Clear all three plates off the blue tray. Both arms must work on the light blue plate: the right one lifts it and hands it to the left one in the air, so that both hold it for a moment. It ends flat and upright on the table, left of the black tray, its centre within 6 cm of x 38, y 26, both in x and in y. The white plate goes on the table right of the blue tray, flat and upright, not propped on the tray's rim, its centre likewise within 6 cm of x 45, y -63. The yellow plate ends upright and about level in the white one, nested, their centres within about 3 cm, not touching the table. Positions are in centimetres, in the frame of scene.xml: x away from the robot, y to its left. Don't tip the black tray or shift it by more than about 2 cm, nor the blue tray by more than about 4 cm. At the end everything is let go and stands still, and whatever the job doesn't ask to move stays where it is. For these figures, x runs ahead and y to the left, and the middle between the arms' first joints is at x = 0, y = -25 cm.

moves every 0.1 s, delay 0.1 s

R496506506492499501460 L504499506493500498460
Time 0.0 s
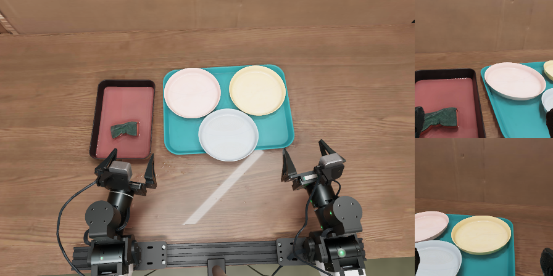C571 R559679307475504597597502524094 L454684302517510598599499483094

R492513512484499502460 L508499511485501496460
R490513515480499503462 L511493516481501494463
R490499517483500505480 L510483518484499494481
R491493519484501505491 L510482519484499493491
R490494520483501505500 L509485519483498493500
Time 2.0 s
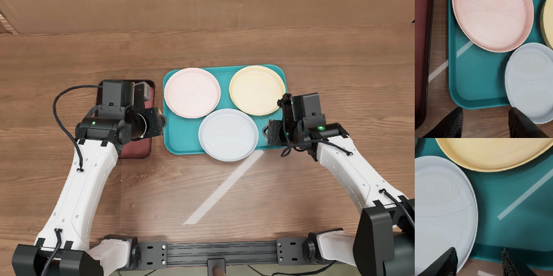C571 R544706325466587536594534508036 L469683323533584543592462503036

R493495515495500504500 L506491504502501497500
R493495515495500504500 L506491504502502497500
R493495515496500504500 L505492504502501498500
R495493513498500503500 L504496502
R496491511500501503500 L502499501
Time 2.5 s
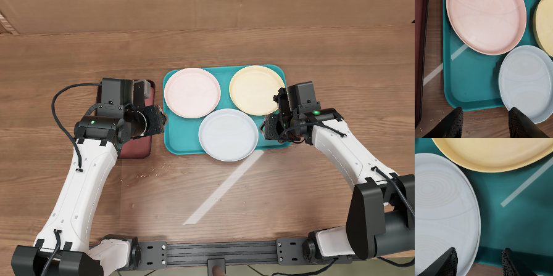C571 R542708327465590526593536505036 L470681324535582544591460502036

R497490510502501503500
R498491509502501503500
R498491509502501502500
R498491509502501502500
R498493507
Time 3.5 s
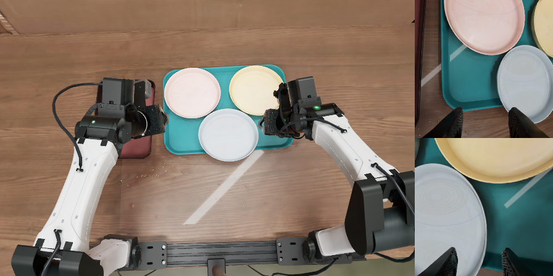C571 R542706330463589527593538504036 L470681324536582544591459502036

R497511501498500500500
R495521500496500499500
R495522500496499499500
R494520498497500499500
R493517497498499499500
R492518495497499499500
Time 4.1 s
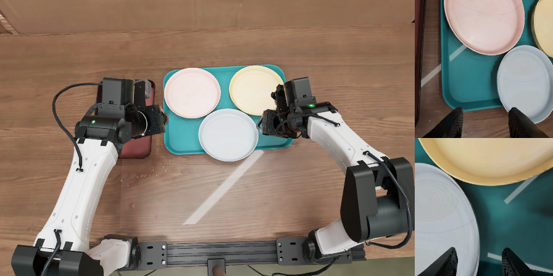C571 R541712331463590524593538501036 L470681324536582544591459502036

R494518493496499499500
R495514493497499499500
R495512493
R495512493498499498500
R495515491497499498500
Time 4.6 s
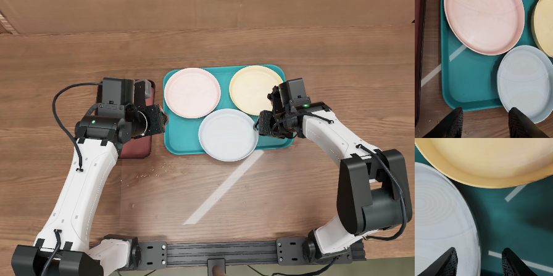C571 R539716331463590522592538501036 L470681324536582544591459502036

R495517490496499498500
R496515491497499498500
R498513491498499498500
R499510492
R499509491
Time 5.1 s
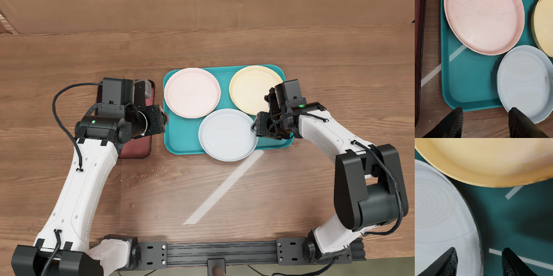C571 R538718331463591520592538500036 L470681324536582544591459502036

R500510490498499498500
R500510491498499498500
R500510491498499498500
R500508492
R501506494
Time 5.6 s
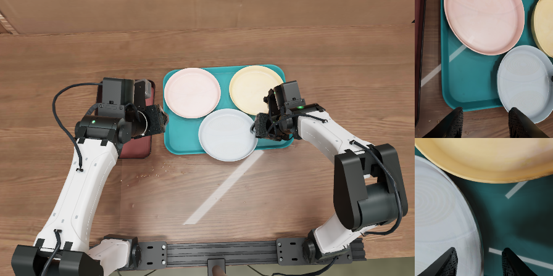C571 R537719330463591520592538500036 L470681324536582544591459502036

R501503497
R501501499
hold
hold
R500500500500500500464
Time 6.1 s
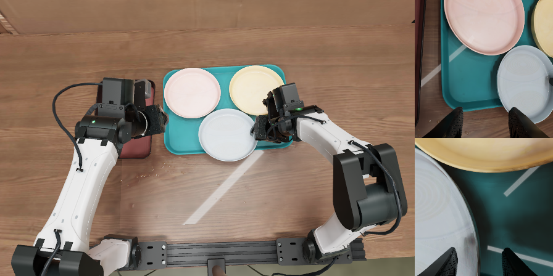C571 R537720329464591518593537500036 L470681324536582544591459502036

R500500500500500500464
R500500500500500500488
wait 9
R500488499
R500476499
R493459499504500500497
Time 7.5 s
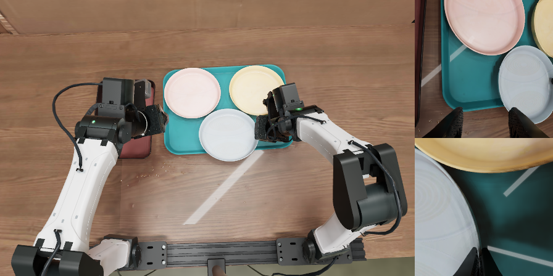C571 R538720328464592517593536499004 L470681324536582545591459502036

R484443504510500501497
R465436510515500502497
R453435512517501503497
R460450510513502502497
R475463508509504502497
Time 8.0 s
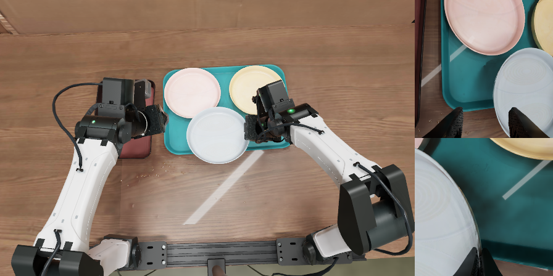C571 R527707325465591522594535506004 L470681324536582545591459502036

R487471510507505502497
R491472510506505502497
R489471510507503503497
R489470510507502503497
R488471509507502503497
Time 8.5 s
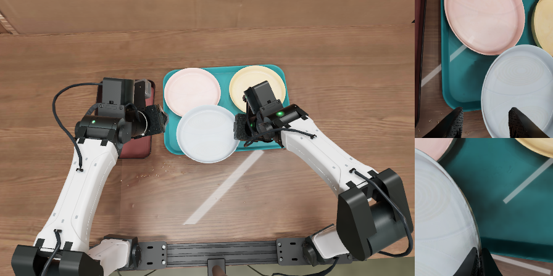C571 R522704325467591524594533504004 L470681324536582545591459502036

R488470510507501503497
R491472509507501503497
R494474509507501503497
R495476509506502503497
R495476509506501504497
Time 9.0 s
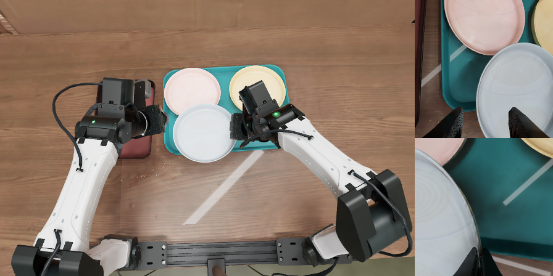C571 R520702325467591526594533504004 L470681324536582545591459502036

R495476509506501504497
R495476509506501504497
R496478508505501503497
R497485505504500502497
R499494501
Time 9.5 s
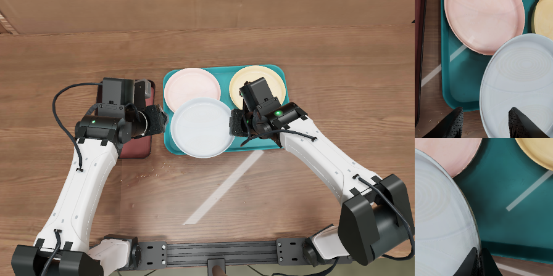C571 R518697327465589530593535505004 L470681324536582545591459502036

hold
hold
R501502499
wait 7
L504512500497500501500
L507521500496500502500
L507524498495500502500
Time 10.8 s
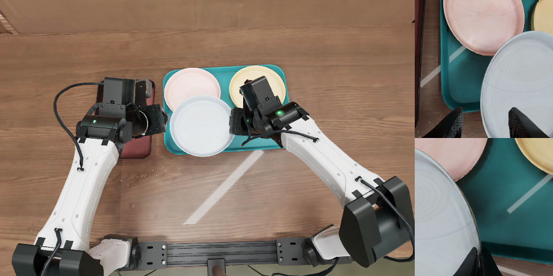C571 R518696327464588531593536505004 L471681325536582545591459501036

L505526495493499502500
L503528492492499502500
L503528492493499502500
L502526492493499502500
L501520492495499502500
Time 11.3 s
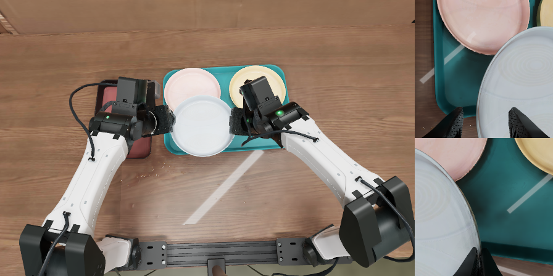C571 R518696327464588531593536505004 L474687326535584541592461502036

L500519492495499502500
L500519492495499502500
L500520492494500502500
L501522492494500502500
L501520492494500502500
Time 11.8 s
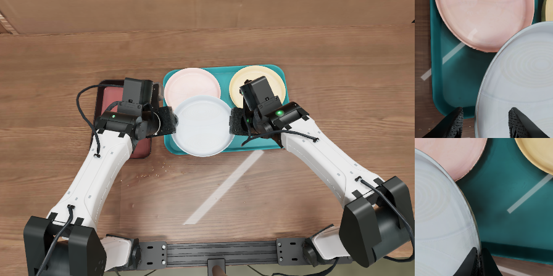C571 R518696327464588531593536505004 L476690326534585539592462503036

L500517491495499501500
L498514491496499501500
L498513492496499501500
L498512492496500501500
L498511492497500501500
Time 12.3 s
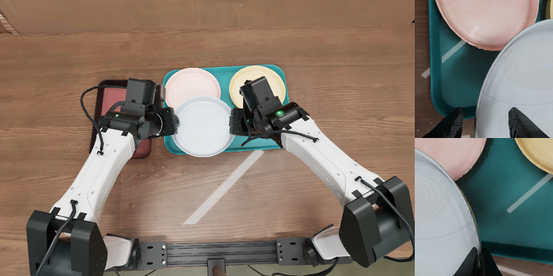C571 R518696327465588531593535506004 L476692326533586538593462504036

L498510493497500501500
L499506496
L500502498
hold
hold
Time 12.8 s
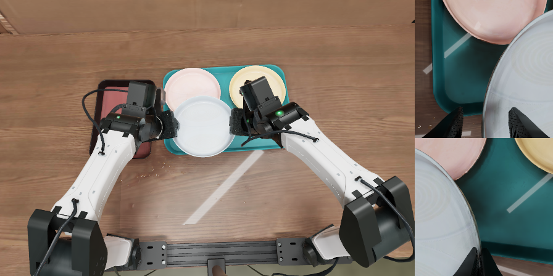C571 R518696327465588531593535506004 L476695324533587536593463505036

hold
hold
L500500500500500500465
L500500500500500500465
L500500500500500500488
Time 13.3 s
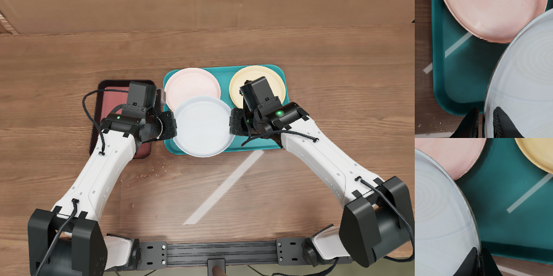C571 R518696327465588531593535506004 L476695324532588536593463506008

hold
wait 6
R500500500500500501532
R500500500500500500532
R500500500500500500520
hold
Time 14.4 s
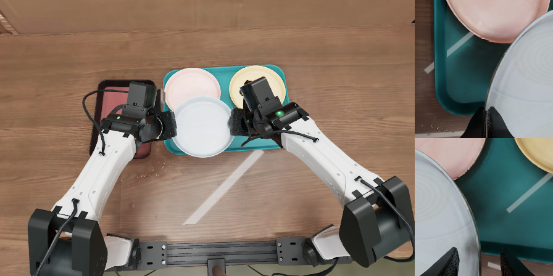C571 R518697327465588531593535505034 L476695324532588536593464506004

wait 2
R499491500501500501500
R499483500503500502500
R499472501505500504500 L485500499
R498463503507500505500 L470501498500499500498
R498470504506500504500 L473500497
R494481511505505503500 L470498496501497499498
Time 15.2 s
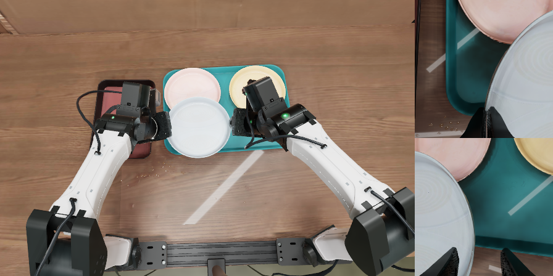C571 R519692326464587533593536506034 L472696324531588535593465507004

R491492515503510503500 L467495496502496498498
R490497519502515503500 L459494495502493498498
R490504521501518503500 L458492496503493498498
R492511522500519502500 L460492496503493498498
R493515522499520502500 L459492496503493498498
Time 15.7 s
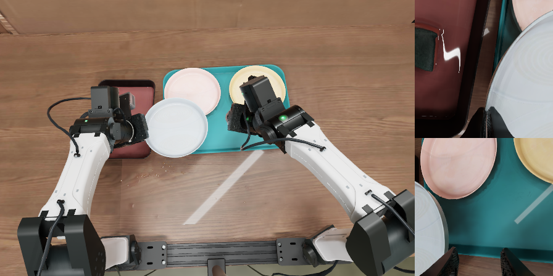C571 R516689329464584541592540498034 L454698323526589536592466517004

R496511517499515501500 L474492496503496498498
R496513516499515501500 L474492496504496498498
R494513518500517501500 L470493496504495497498
R493518518499518501500 L461493495503492498498
R495514514499515500500 L474493497503495498498
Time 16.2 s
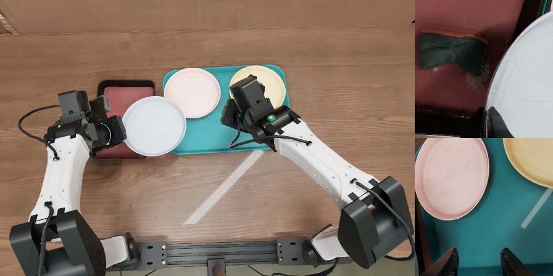C571 R514694334470583547589542482034 L440699321523589540590465527004

R496512516500515501500 L474494498503496498498
R494511519501517501500 L469494499503495498498
R493515521501518501500 L459495499502493498498
R494511518501515501500 L472494502502496499498
R494509519502515502500 L470491505504496499498
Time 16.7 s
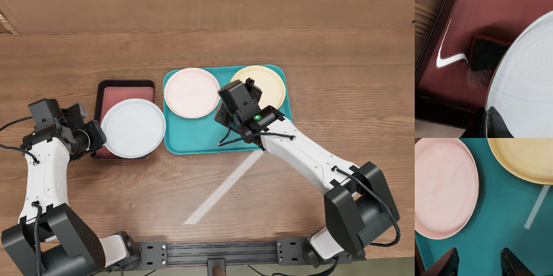C571 R513699337477584549585542469034 L428700318519589541587465536004

R493508521502517502500 L466490505505494499498
R491512522502518502500 L455491504504492499498
R494510517501515501500 L469491505504495499498
R494510517502515502500 L469490505504495500498
R493510520503517502500 L465490504504494500498
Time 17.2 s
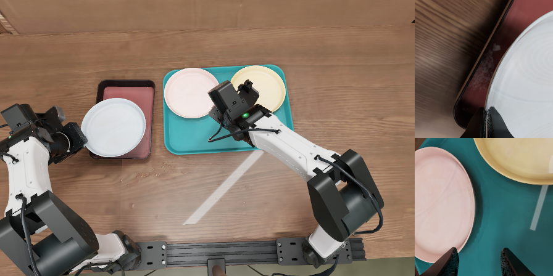C571 R511705341485584552578543454034 L413701317516589542583465544004

R491514521502518502500 L455491503504492500498
R494511517502514501500 L467492503504494499498
R497505513502510501500 L468492503504495499498
R498500511503507500500 L464491503504494499498
R496500510502505500500 L455491503504492500498
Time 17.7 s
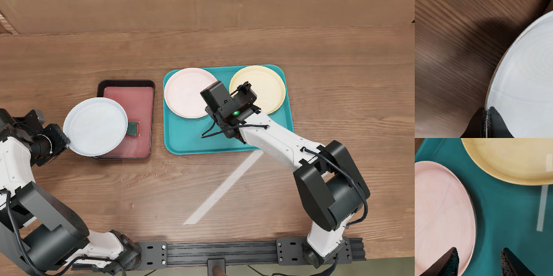C571 R510708345491584554570544444034 L400701316512589544578465551004

R496501509502504500500 L467491503504494500498
R496502508502503500500 L467492502503494500498
R498503505 L463492502503493500498
R499501504 L453493501504491500498
R499499503 L466493501503494500498
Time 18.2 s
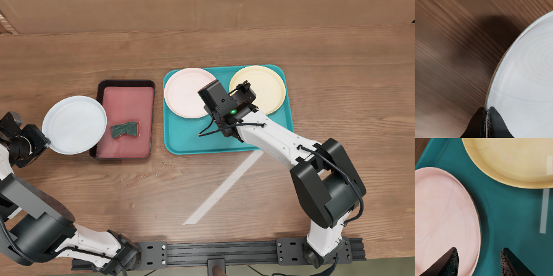C571 R509709346493583556568545442034 L386702316507589545573465559004

R499499502 L468498501503494499498
L464502501503493500498
L456506500503491500498
L460516500503493500498
L468520501504496501498
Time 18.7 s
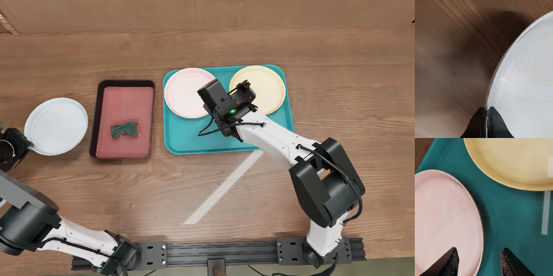C571 R509708347493582556568545442034 L372706315503589545567465565004

L476521501503498500498
L482517501503499500498
L487513501503499500498
L489509502504499500498
L493508501503499500498
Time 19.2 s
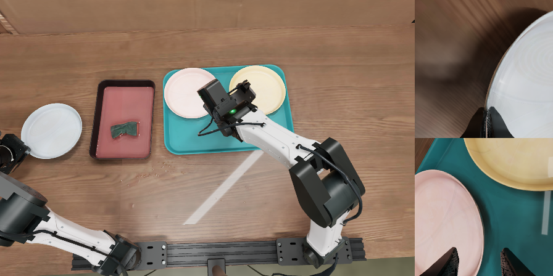C571 R509708347493582556568545442034 L365716315501589545566465567004

L496509500503500499498
L498510498502500498498
L499511498502500497498
L499512497502499497498
L499511497502499497498
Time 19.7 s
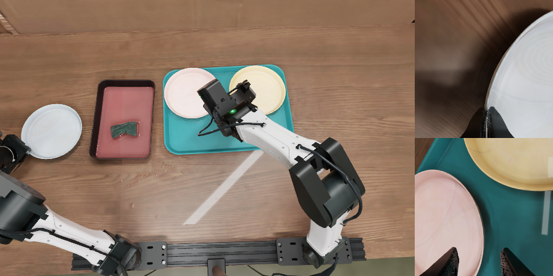C571 R509708347493582556568545442034 L364719315500589546566465566004

L500508497502499498498
L500506498
L500505497
L500505496
L500505496
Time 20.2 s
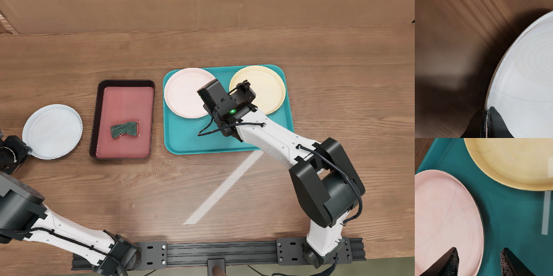C571 R509708347493582556568545442034 L364721316500588548566464566004

L500504496
L500504496
L500504497
L500503498
L499502498
L499502498
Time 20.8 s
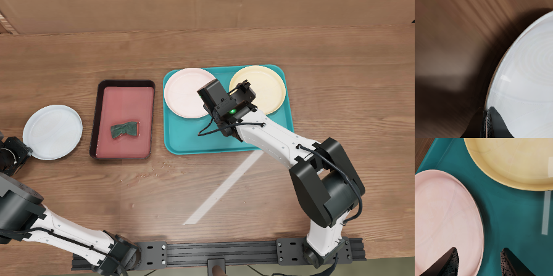C571 R509708347493582556568545442034 L364721315502587549566462565004

L499502498
L500501498
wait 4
R496506501498500499500 L500501499499500500533
R493513503496500498500 L500501499499500500533
R491518505495500497500 L500491501501500501519
R491519505495500498500 L500481503503500502500
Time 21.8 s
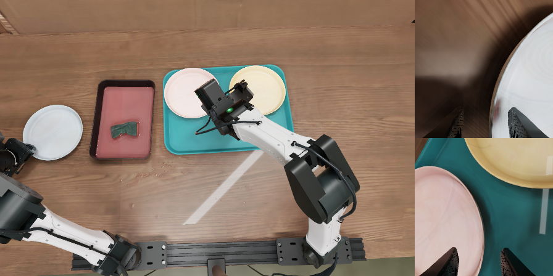C571 R507711348494584555569543441034 L364723314501588547565463567035

R492517505496500498500 L499468503506500504500
R493515504496500499500 L498457504507500507500
R496509503497501499500 L497456505508500507500
R497506502 L495453507509501508500
R497504502498501500500 L497457506508501507500
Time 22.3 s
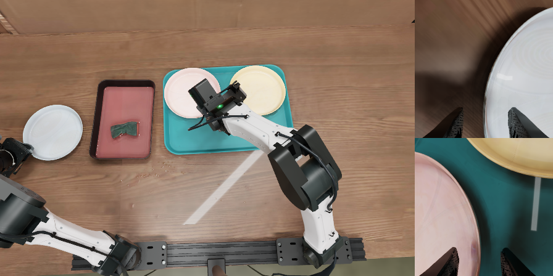C571 R505719350497586550570538440034 L364718313499588548566464566035

R497504502 L499460506508501506500
R498505501498500499500 L500461507508501505500
R499503500 L500466507507501504500
R500503500 L500468507507501504500
R499502501 L499468507507501504500
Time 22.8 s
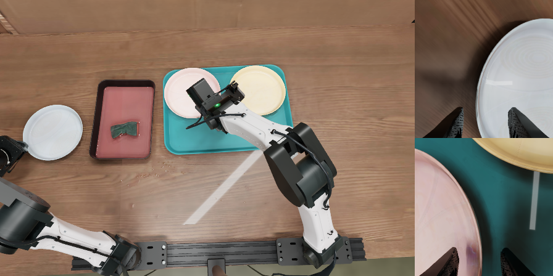C571 R504721350497587549570537439034 L364712313496586550567465566035

R499503501498500499500 L499466507508501505500
R499503501 L499464507508501505500
R499504501 L499464507508501505500
R499503500 L500467507508502504500
L500471507507502504500
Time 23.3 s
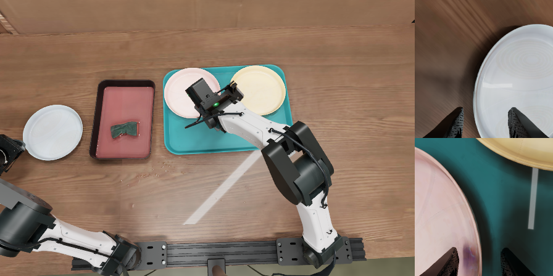C571 R503722351498588548571535439034 L364708313494585552567465565035

L500473507507502503500
L500474508507502504500
L500473508507502504500
L500474508507502504500
L499477507506501503500
L499486505504501502500
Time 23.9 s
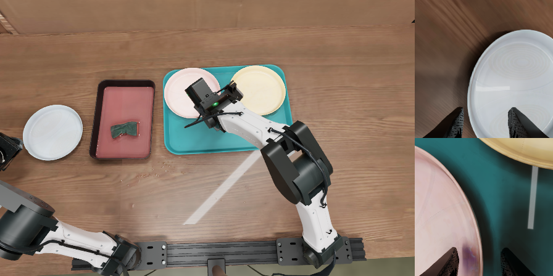C571 R503722351498588548571535439034 L364705314493584554568464564035

L499494503
L498497502
L498497502
L498498501
L498498501
L498498501
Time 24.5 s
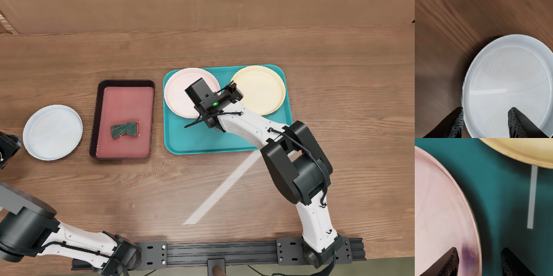C571 R503723351498588547571535438034 L364702315493582557569463562035

L498498501
L498498501
L498498500
L499499500
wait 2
R500500500500500500466
R500500500500500500466
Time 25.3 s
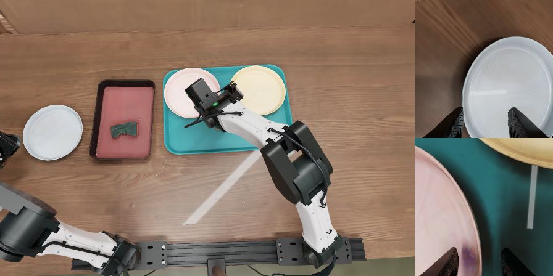C571 R503723351498588547571535438023 L364701315492582557569463562035

R500500500500500500489
R502501500499501500495
R502501500500501500495
R502501500500501500495
hold
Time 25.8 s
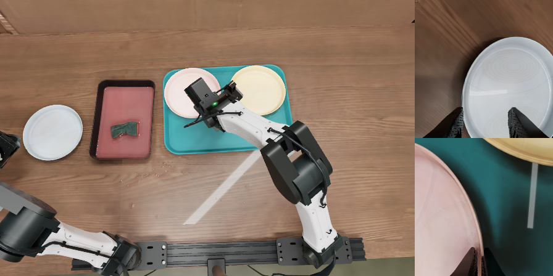C571 R503722351498588547570535438006 L364701315492582557569463562035

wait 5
R501487500
R501474500
R509457501
R515443503
R525445505504499503495
R532451510507498504495
R539463506506497503495
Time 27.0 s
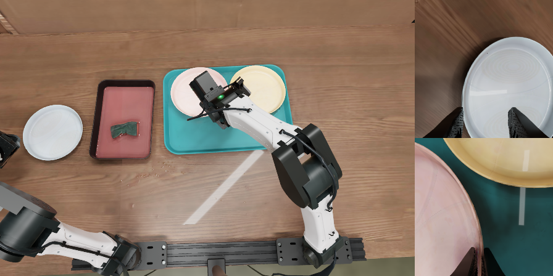C571 R510714349501590543569531435006 L364701315492582557569463562035

R531477499503496501495
R531483497502495501495
R532484498503494502495
R539482498503495502495
R530481500504495501495
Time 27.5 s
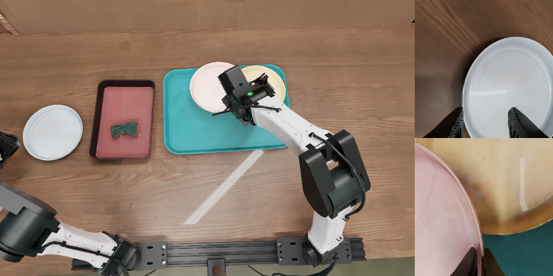C571 R525711349501590544568532434006 L364701315492582557569463562035

R529482499504494501495
R531483498504494501495
R537484497503494501495
R530483499504495501495
R529483499504494501495
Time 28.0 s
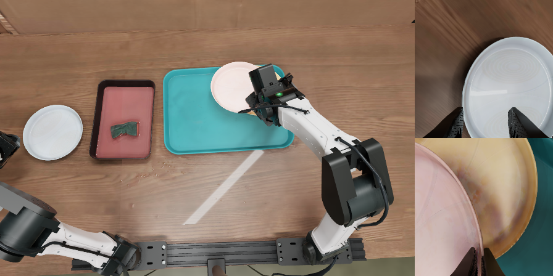C571 R541710349501590544567532433006 L364701315492582557569463562035

R531484498504493501495
R537485498504494502495
R529485499504494501495
R527485499504493501495
R529485499504493501495
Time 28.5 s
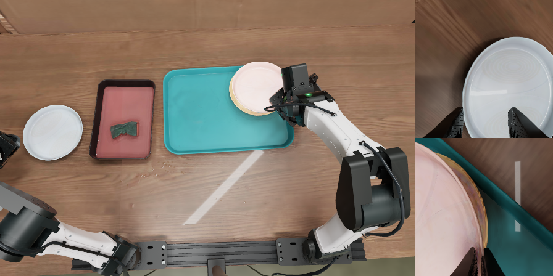C571 R557709349501590544566532433006 L364701315492582557569463562035

R536485498504493501495
R528485499505494501495
R526485499505493500495
R529485499505493501495
R535485499505493501495
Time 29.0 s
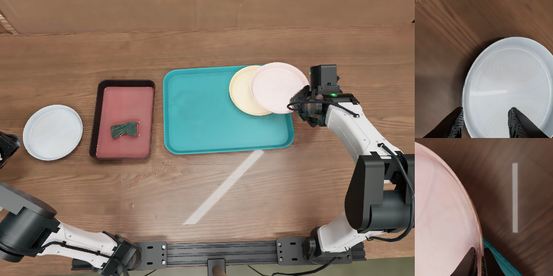C571 R570709348501590543566532432006 L364701315492582557569463562035

R528485499505493500495
R526485499505492500495
R528485499504492500495
R535485499504493500495
R527485502505493500495
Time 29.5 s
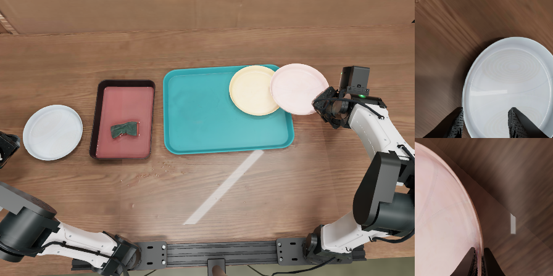C571 R585709347500590543566533432006 L364701315492582557569463562035

R527485506506493500495
R529488508506492500495
R537491507505493500495
R528493506504493500495
R524500507504493500495
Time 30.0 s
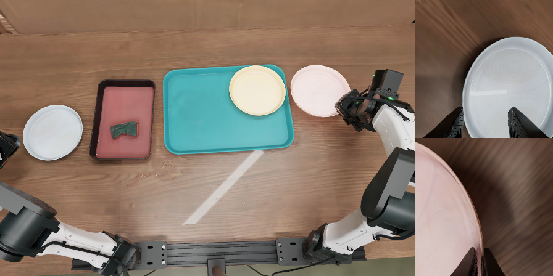C571 R602710345500590544566533432006 L364701315492582557569463562035

R523505508504492500495
R524509508504493500495
R523506508505494499495
R514504510506494499495
R506502511506494499495
